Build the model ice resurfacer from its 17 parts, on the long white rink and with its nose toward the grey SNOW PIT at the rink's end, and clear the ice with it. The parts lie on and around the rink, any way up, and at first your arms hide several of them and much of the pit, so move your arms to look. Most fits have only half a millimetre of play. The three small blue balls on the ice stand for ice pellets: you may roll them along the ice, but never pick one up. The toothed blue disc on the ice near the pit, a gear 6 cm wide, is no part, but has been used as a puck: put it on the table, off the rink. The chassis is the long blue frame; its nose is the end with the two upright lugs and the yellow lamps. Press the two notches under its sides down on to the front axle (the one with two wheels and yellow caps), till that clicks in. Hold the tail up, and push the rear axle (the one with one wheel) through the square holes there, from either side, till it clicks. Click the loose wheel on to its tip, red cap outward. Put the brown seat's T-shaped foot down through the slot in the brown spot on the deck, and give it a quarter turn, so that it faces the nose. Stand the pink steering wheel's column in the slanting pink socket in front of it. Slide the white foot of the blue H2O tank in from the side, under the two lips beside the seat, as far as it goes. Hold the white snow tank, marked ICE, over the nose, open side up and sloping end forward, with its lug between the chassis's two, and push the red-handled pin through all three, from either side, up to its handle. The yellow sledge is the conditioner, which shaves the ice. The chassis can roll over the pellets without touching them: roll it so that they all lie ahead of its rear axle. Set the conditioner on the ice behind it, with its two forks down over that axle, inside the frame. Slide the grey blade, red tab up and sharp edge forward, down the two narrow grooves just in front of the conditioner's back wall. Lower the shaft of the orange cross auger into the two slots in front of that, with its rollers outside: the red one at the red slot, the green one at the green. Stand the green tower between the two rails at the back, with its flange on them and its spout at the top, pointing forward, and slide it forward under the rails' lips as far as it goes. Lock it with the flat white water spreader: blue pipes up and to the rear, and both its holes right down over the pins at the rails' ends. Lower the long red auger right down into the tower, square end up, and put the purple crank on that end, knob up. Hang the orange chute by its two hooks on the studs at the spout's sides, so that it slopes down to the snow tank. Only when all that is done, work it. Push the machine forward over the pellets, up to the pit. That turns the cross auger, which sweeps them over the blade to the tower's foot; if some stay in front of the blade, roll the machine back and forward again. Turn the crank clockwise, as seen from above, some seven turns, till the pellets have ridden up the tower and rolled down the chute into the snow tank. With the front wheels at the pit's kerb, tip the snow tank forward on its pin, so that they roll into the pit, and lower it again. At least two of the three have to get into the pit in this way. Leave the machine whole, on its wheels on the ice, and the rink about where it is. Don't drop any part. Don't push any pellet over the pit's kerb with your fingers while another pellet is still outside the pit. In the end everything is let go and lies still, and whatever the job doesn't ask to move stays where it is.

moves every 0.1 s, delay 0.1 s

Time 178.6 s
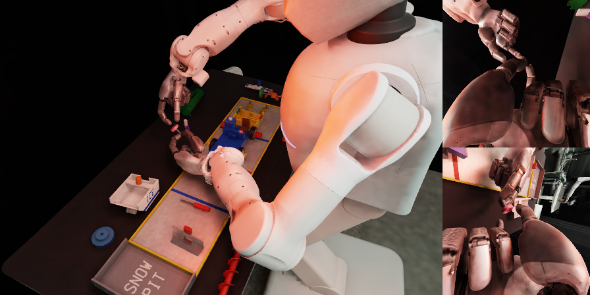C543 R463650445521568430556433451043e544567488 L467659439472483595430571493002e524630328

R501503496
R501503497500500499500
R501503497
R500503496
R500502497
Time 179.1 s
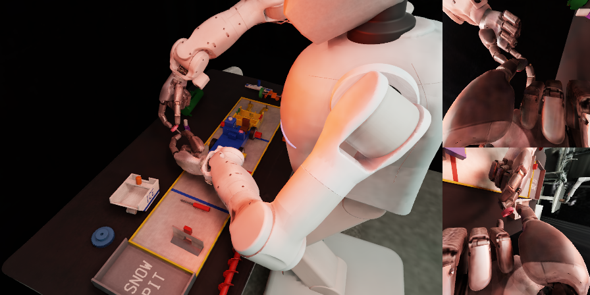C543 R463652443522568430555432451043e544568487 L467659439472483595430571493002e524630328

R501502498
R501502498500501499500e497497495
R500503497e497497494
R500502496
R501502497
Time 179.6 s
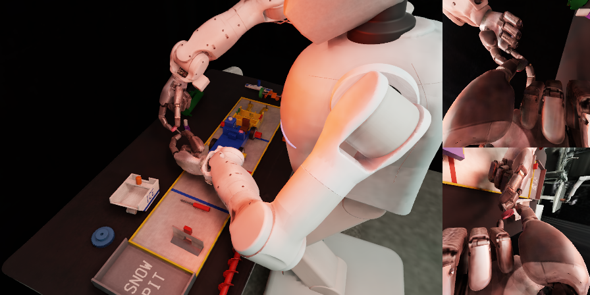C543 R463653442522568430554432451043e543568486 L467659439472483595430571493002e524630328

R501502497
R500503497500500499500
R500503497
R501502498
R501501499500500500460
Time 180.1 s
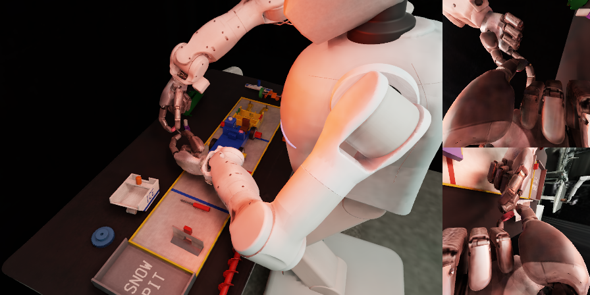C543 R464654441522568430554432451043e542568485 L467659439472483595430571493002e524630328

R500500500500500500460
R500500500500500500476
R500500500500500500476
R500500500500500500476
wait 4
L500500500500500501519
L500500500500500501519
L500500500500500500513
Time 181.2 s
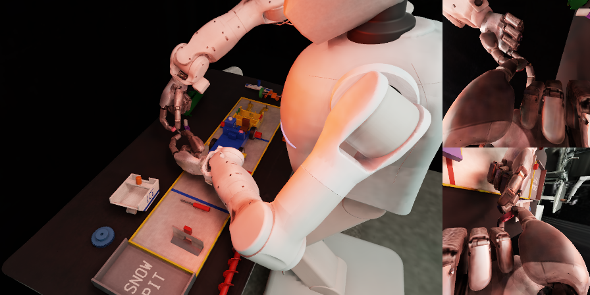C543 R464654440522568430554431451026e542569485 L467659439473482595429570492015e524630328

hold
hold
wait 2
L502501494
L504502489
L504503487
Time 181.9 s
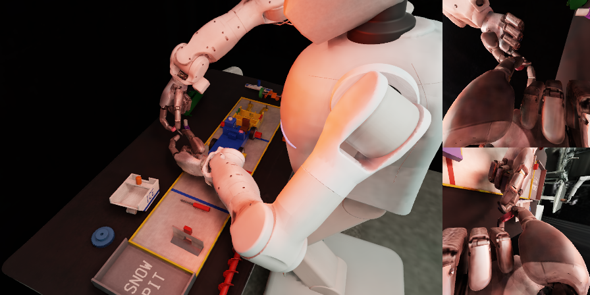C543 R464654440522568430554431451026e542569485 L468659437473483595429570492017e526630325

L502502490e513506492
L512486491e515503485
L525471491
L527467489
L527467489
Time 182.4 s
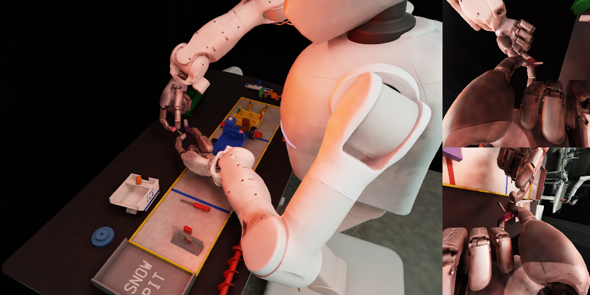C543 R464654440522568430554431451026e542569485 L475651432473482595429570493017e530629319

L515482494e508498489
L502497498e507503498
hold
hold
hold
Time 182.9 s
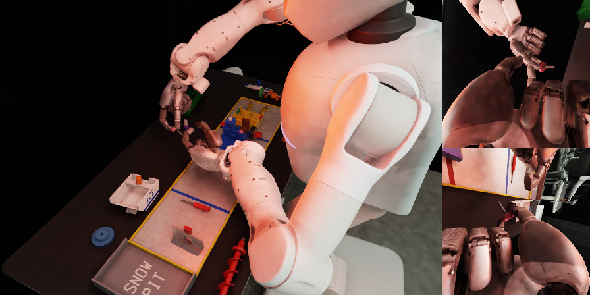C543 R464654440522568430554431451026e542569485 L480644430472482595429570492017e531627315

L503500505500502500500e498500502
L509499517501508499500e492498506
L517498531502516497500e483495510
L525498540501524497500e476490514
L532500543499529497500e471485517
L538503540496533498500e468481519
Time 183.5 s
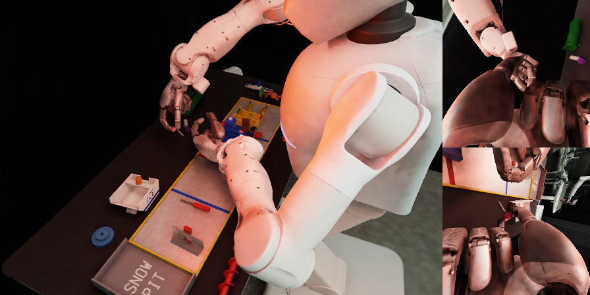C543 R464654440522568430554431451026e542569485 L492645447506482598435574517017e522622320

L541508531492535499500e467476519
L539514519488534501500e469471518
L532517506486531502500e472469517
L524519496484527503500e476469514
L515518489485522504500e482473511
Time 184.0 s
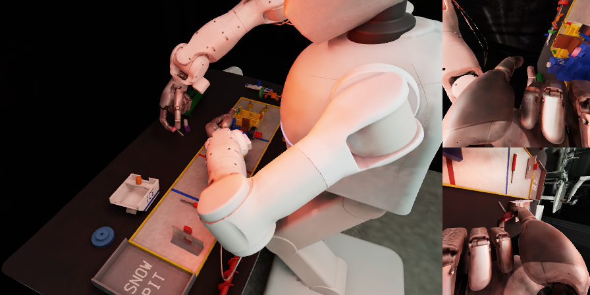C543 R464654440522568430554431451026e542569485 L511652455558501581451580535017e508611328

L507515487488517504500e487478508
L502508491492509502500e493487504
L501503496497503501500e498495501
hold
hold
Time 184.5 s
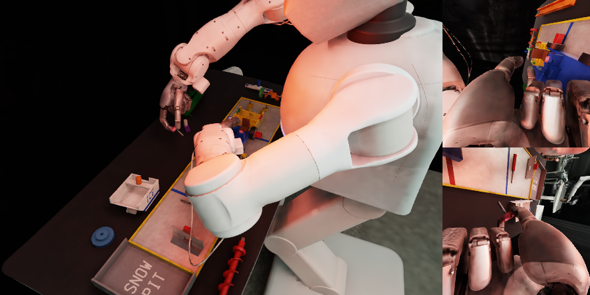C543 R464654440522568430554431451026e543569486 L514657451574515566454583532017e503602331

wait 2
R501501502e501501502
R504505506498501501490e505505510
R509510511494502503490e511510520
R513514516492503506490e518514528
R517514521491504508490e525518535
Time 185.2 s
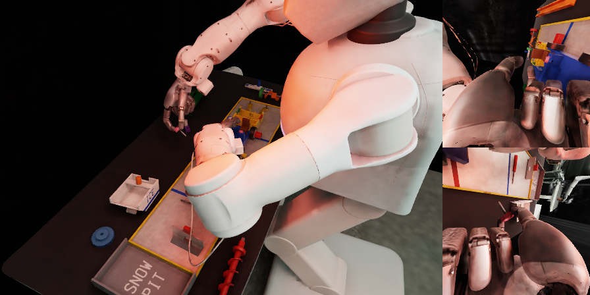C543 R468658444517564425556431454026e548573493 L514657451574515566454583532017e503602331

R521512525489505510490e534521539
R525508528489506513490e542522540
R529502531490506516490e550520539
R531495533492506518490e556518536
R534489535494506520490e561514531
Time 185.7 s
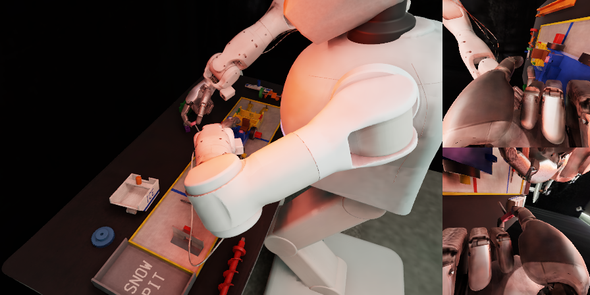C543 R482660459495550413570440461026e571582512 L514657451574515566454583532017e503602331

R537482536496505522490e565509525
R540476534500504523490e566503519
R542472532503503523490e565497513
R542470527504502521490e560492507
R539471521506500519490e552488502
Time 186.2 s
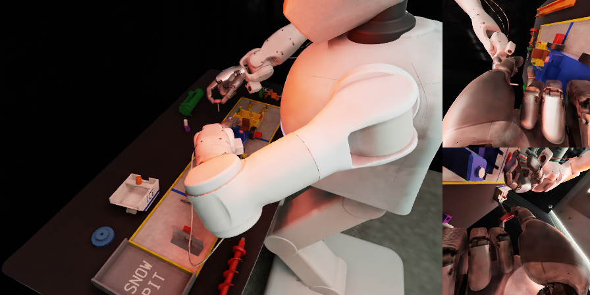C543 R503647475471542414587474458026e602584522 L514657451574515566454583532017e503602331

R536473516507499517490e545487499
R530477511507499513490e536487497
R523484507506499509490e526489497
R513491503504499506490e514493498
R505497501e505497499
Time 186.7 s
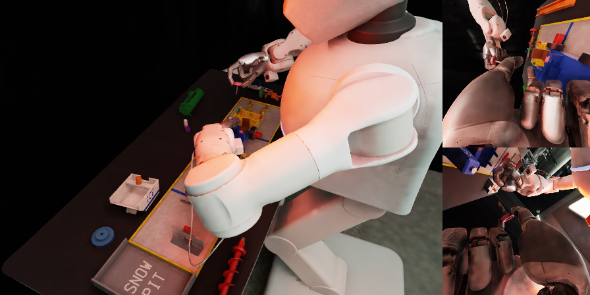C543 R517637479464544418591498458026e620579522 L514657451574515566454583532017e503602331

hold
hold
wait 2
R499506496500502499490e498503500
R500523486500505497490e493510501
R502541473499508496490e487521500
